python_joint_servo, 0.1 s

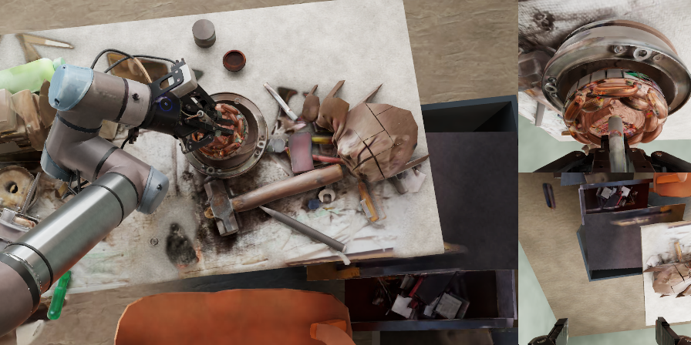R joints 44 -126 110 -94 -70 -41, 375 -504 433, 48 -1 -88, 1 100 0, 88. L joints 63 -52 101 -171 -136 49, 593 68 114, -1 -82 -58, 100 0 -2, 13. Camera 274 -12 1276, 20 1 -98, 5 -100 0
right.servo_j([0.775, -2.206, 1.917, -1.644, -1.227, -0.714])
right.gripper.move(0.088)
left.servo_j([1.096, -0.914, 1.770, -2.981, -2.381, 0.855])
left.gripper.move(0.013)

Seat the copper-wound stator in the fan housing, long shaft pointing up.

left.servo_j([1.095, -0.902, 1.772, -3.000, -2.385, 0.854])
left.gripper.move(0.000)
